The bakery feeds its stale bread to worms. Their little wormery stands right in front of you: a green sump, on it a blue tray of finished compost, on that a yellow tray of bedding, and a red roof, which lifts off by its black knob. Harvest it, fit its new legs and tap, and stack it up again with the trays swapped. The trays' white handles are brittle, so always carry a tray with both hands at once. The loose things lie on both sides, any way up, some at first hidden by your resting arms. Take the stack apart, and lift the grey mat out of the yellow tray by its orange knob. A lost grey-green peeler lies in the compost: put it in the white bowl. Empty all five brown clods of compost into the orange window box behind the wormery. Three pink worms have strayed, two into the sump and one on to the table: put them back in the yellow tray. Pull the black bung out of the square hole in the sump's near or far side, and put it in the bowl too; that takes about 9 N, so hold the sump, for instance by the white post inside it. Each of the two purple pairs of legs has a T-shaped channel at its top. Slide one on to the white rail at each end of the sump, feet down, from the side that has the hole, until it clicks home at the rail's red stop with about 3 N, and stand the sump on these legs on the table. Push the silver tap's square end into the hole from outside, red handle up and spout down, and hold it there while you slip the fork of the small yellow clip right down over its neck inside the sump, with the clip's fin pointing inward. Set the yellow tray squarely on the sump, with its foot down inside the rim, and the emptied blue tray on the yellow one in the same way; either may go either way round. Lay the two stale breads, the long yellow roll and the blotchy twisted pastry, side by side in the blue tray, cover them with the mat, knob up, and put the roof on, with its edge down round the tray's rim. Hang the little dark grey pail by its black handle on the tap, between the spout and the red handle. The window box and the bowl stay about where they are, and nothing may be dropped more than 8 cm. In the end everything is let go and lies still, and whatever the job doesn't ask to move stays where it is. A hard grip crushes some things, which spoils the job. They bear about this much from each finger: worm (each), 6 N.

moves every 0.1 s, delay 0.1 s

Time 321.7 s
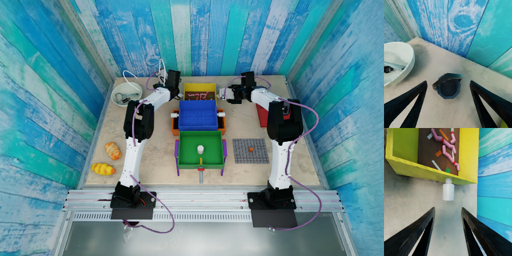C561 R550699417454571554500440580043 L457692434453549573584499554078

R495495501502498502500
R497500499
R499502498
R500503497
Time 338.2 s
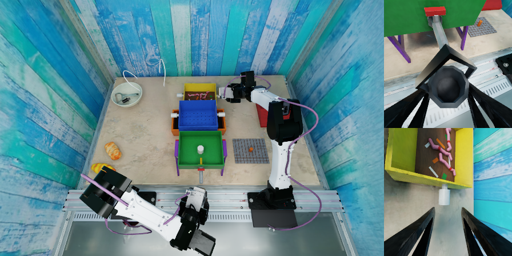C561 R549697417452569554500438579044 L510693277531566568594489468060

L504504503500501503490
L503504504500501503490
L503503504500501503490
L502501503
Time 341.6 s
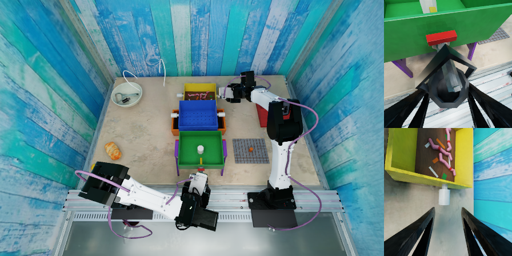C561 R549697417452569554500438579044 L511693291527567570595493470060

L504508508
L505510504500501497490
L505511500499501497490
L504512500499501497490
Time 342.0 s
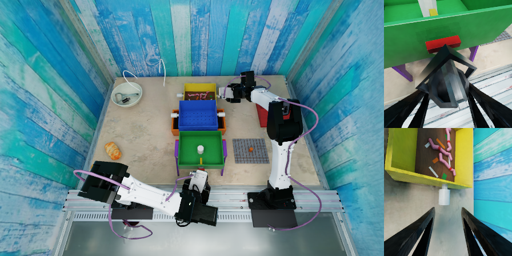C561 R549697417452569554500438579044 L511694293527566570595494470060

L503515500
L503517500
L503517500
L503516500
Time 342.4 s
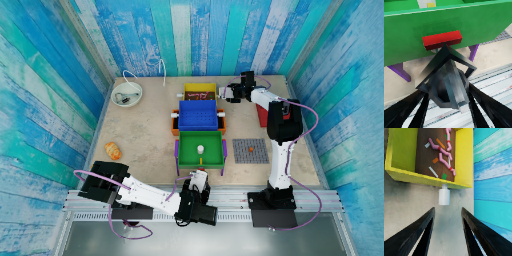C561 R549697417452569554500438579044 L511695293528566569595492469060

L502515500
L502514500
L501513500
L501514500
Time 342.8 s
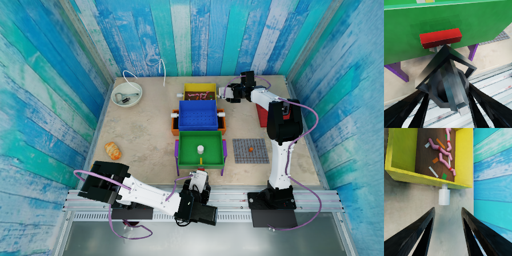C561 R549697417452569554500438579044 L512696293529566569595491469060

L501514500
L501511500
L502505500
L502502500
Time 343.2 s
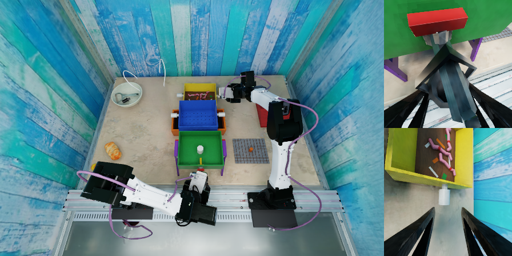C561 R549697417452569554500438579044 L512699293528566569595492469060

L501501500
hold
hold
hold
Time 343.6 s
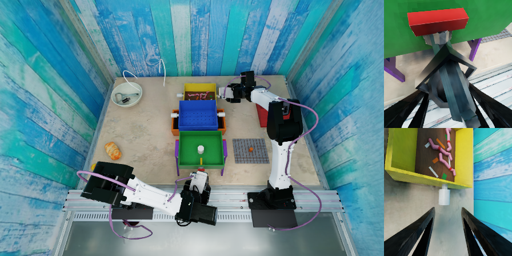C561 R549697417452569554500438579044 L512699293529566569595491469060

R500501501 L499501500500500501520
R499503502 L499501500501500501520
R499503502 L498498497500500501518
R499503502 L498494494
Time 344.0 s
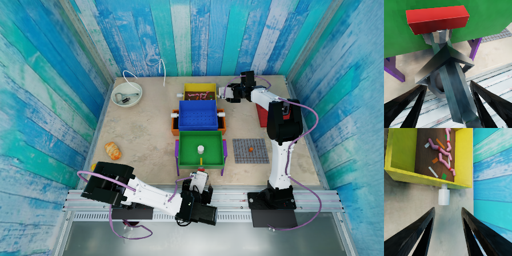C561 R549697417452569554500438579044 L512699293529566569595491469078

R499504501 L498491492
R499505501 L497488491
R499505500 L495480484
R499505500 L494472478
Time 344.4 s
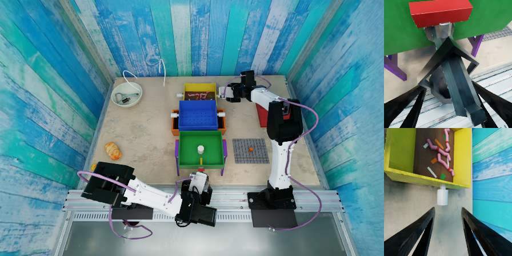C561 R549697418452568555500438578044 L511699291528567569595493469078

R500506500 L492467474
R500505500 L488465475500498498500
R500505500 L484457488501497499500
R500502501 L483450501501496499500
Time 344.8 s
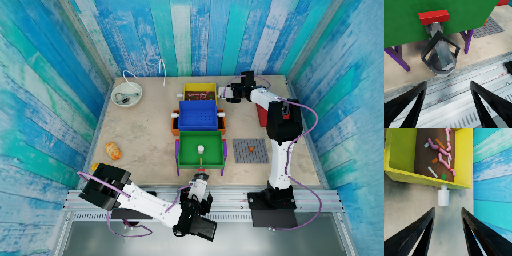C561 R549698417452569554500439579044 L510693283529567568594493467078

L483443510502498499500
L483441513503500500500
L483443515504502502500
L482447522507505504500
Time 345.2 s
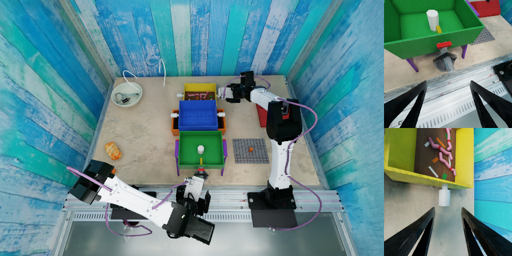C561 R549698417452569554500439579044 L508681284531567567594489468078

L481450529509508505500
L480451534510511506500
L482460540511512506500
L483470543512514506500
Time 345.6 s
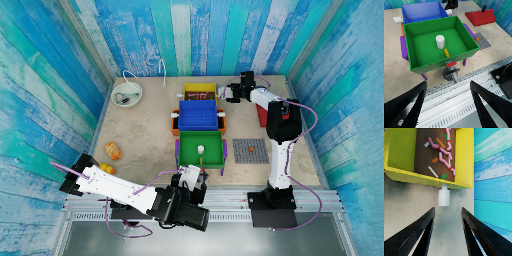C561 R549698418452569554500439579044 L503667293534566568592493461078

L486480545512514506500
L495486528509512504500
L502487525507514501500
L504490528506515501500
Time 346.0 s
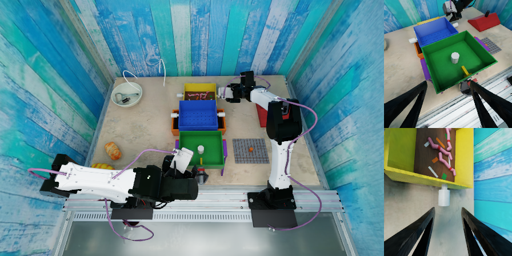C561 R549698418452569554500438579044 L498664306534562571588505453078

L500491538506515500500
L505486525505514497500
L510485522506517496500
L511486526507518496500
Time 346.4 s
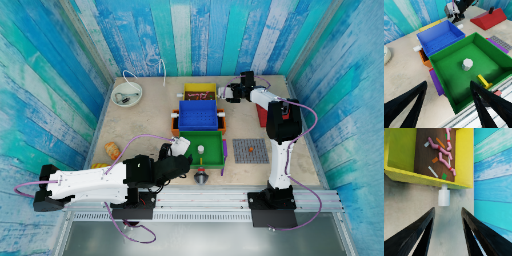C561 R549698418452569554500438579044 L494665318536561570584511447078

L506487536507517496500
L510483524507515495500
L515480523508518494500
L515480526509520494500
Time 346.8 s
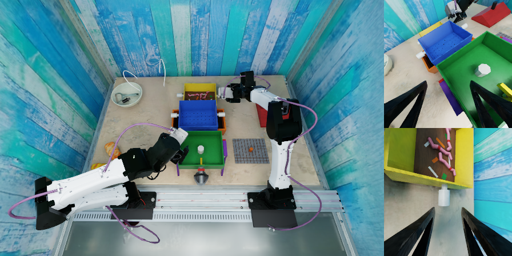C561 R549698418452569554500438579044 L491667328539561569579516441078

L508482537510518494500
L512482525509517494500
L517482524509519495500
L515481529510520495500
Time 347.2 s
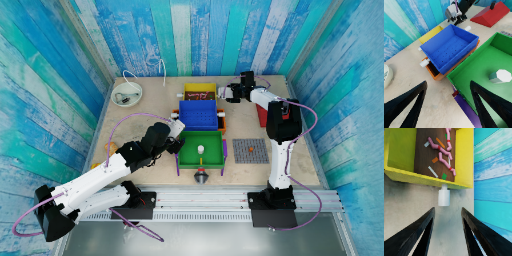C561 R549698418452569554500438579044 L489668339544560567573519434078

L510480539511519495500
L513476529512516494500
L517469528514518493500
L515466534515518494500
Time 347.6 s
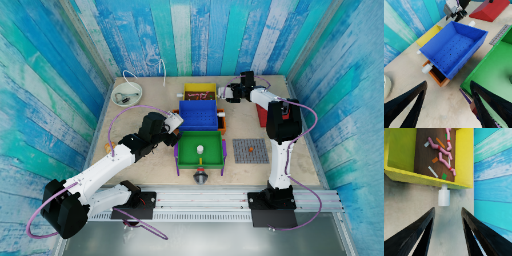C561 R549698418452569554500438579044 L486672349549561563566522428078

L509466545516518494500
L510466536515514494500
L508467537516514496466
L507469539516515497466
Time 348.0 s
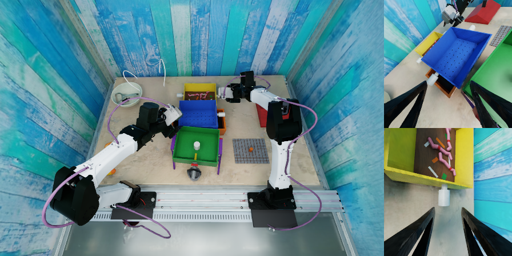C561 R549698418452569554500438579044 L486672358557558558557523421063

L503469550517515497482
L501468541517510497500
L498470544519509499500
L497473545517510500500
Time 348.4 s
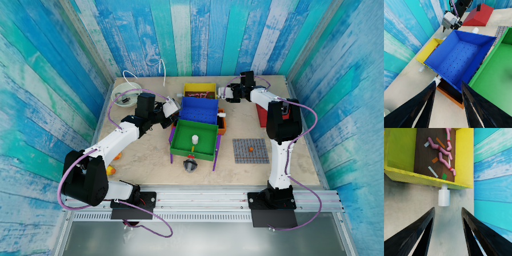C561 R549698418452569554500438579044 L484672370562556556550528418045

L501472550517514499500
L506470536515513497500
L507470533515515497500
L507471534515517497500
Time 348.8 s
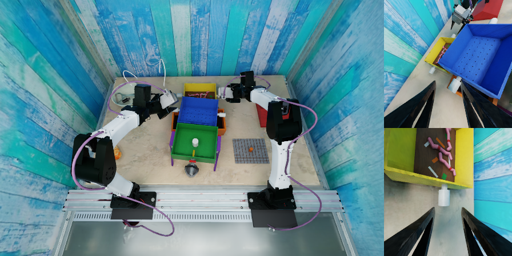C561 R549698418452569554500438579044 L481672382564554555543534416045

L504473544515517498500
L501481544513517499500
L503486540512518500500
L503488537510519500500
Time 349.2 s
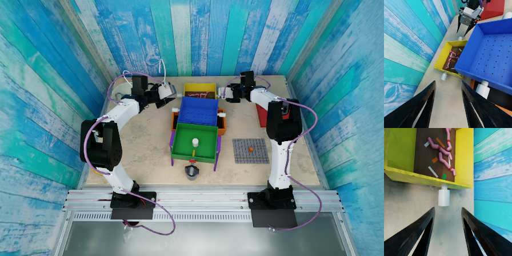C561 R549698418452569554500438579044 L479670399569549554533545417045

L503498533510519500500
L503506528509518500500
L504513523508518500500
L507521514507518500500
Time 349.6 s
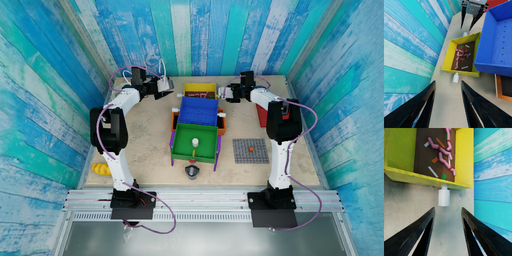C561 R549698418452569554500438579044 L476676411573548548520552417045

L509524507508518499500
L510526501508517499500
L510512500507513498500
L510507502508512497500
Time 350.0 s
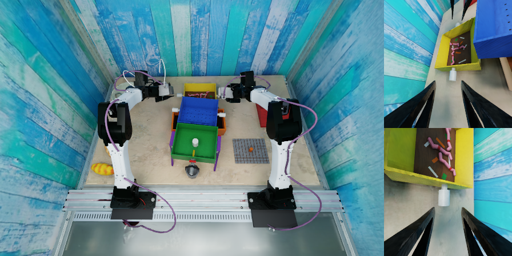C561 R549698418452569554500438579044 L477689412577550540508554416045

L511501504510511497500
L510502506510511496500
L510501507509510496500
L510497509508508496500
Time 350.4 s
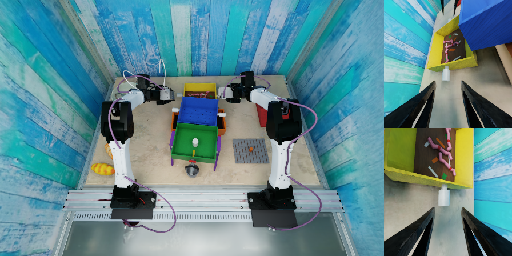C561 R549698418452569554500438579044 L477696412578550537502557418045

L511491510507506495500
L512488511507505495500
L513489510506505495500
L513489509506505495500
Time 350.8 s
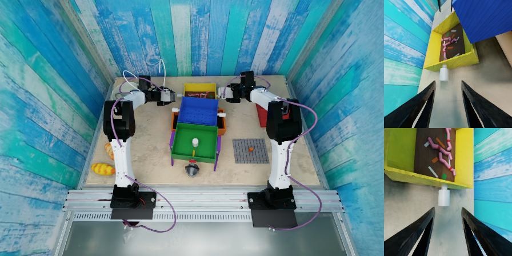C561 R549698418452569554500438579044 L478698414579550537501558419045

L514490508505505495500
L515490508505505495500
L515489508505505495500
L513488507505504495500
